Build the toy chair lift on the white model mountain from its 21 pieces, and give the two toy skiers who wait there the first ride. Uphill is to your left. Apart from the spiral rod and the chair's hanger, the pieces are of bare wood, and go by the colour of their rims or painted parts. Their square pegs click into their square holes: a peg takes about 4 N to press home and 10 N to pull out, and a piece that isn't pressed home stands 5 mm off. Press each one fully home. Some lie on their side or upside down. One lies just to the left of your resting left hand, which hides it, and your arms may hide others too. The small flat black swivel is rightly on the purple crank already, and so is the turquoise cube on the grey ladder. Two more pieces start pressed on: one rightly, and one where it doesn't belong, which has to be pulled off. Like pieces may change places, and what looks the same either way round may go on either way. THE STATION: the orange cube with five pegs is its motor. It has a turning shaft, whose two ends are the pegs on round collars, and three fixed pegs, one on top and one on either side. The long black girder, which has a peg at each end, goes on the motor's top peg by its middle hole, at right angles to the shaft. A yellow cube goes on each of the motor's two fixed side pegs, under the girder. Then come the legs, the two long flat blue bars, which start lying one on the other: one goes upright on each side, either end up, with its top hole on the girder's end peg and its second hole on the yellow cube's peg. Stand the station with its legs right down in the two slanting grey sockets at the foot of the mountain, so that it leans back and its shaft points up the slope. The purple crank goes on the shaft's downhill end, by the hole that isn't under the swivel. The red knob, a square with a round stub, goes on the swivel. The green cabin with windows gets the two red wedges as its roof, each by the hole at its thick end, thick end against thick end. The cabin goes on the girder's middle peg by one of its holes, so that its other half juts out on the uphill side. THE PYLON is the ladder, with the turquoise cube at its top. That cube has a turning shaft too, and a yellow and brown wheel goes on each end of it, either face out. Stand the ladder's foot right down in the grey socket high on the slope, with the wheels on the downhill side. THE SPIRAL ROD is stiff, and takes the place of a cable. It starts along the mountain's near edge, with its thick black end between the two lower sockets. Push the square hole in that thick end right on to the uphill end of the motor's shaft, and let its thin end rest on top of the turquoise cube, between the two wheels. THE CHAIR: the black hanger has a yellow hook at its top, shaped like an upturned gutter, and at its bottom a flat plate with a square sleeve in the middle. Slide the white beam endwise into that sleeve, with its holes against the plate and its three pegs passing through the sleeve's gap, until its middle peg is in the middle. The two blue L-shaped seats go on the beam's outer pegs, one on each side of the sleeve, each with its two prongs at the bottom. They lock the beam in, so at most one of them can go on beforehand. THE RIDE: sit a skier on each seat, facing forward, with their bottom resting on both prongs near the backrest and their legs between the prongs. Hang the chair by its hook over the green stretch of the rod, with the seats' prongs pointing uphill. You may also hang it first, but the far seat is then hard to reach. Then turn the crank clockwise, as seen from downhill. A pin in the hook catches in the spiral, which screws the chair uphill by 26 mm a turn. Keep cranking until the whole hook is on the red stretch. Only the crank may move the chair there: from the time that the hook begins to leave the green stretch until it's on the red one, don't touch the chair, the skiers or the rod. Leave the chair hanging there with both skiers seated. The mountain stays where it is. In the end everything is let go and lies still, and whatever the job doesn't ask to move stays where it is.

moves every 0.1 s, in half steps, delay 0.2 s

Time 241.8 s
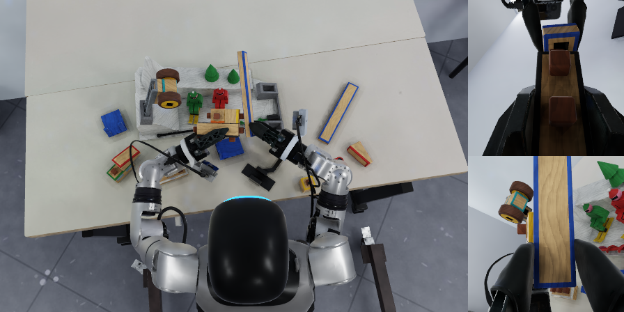C572 R509712339417501556530586541031e552730279 L497714335586468539514590542031e450725277

R500494506502504506490 L498504502
R500494508504504506490 L498504502
R497494510504506504490
R495490510504506504490
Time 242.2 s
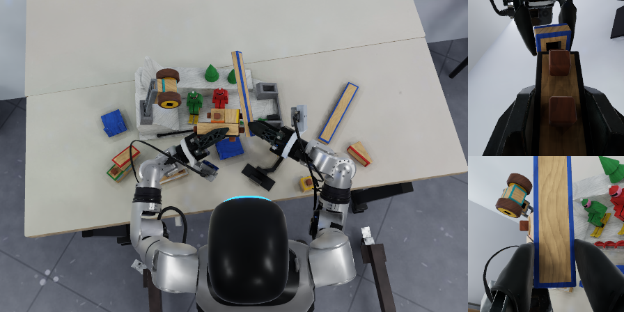C572 R508711339416506554533585541031e553728282 L497715336587469540513590542031e450725277

R496492508502504504490
R498496504
R500500500 L502498496
R500502500 L504498496
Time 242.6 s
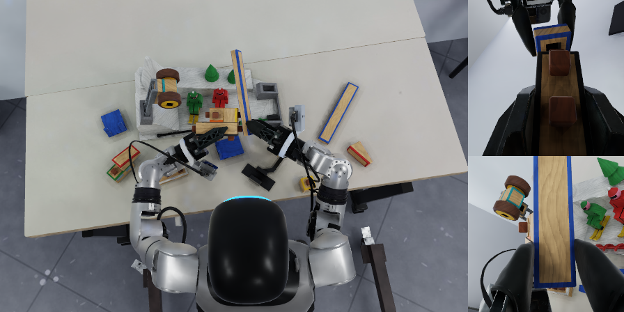C572 R507711340417506556533585541031e552729281 L496715336586470541511590542031e450725277

R500504500 L504498496
R498506498 L502496498
R500506498 L502496498
R500504498 L502496500
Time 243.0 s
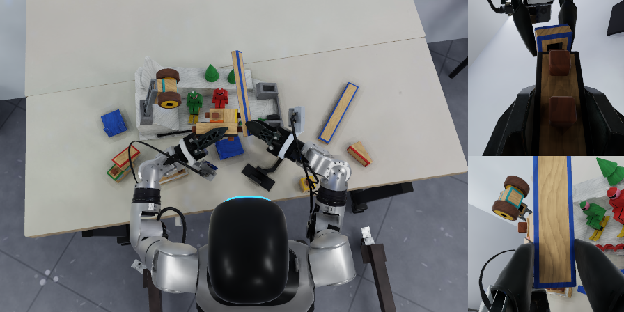C572 R507712340417504556532585541031e552729280 L496716336586471541511590541031e450725277

L502496500
L500496500
L502496500
L500496500
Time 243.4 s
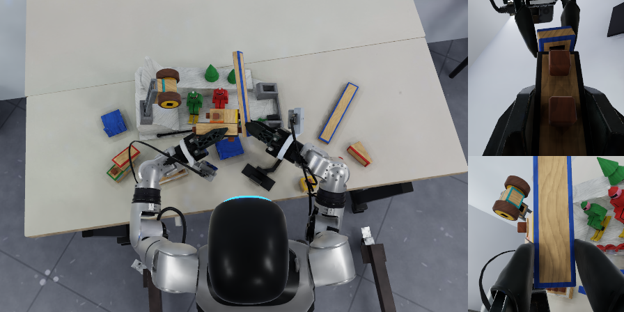C572 R507713339418503557532585542031e551730279 L496716336586470541511590541031e450725277

L500496500
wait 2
R498502498500502508490
R496504498501506516490
R494506498503508522490
R494506500503508522490
R492506500503508522490
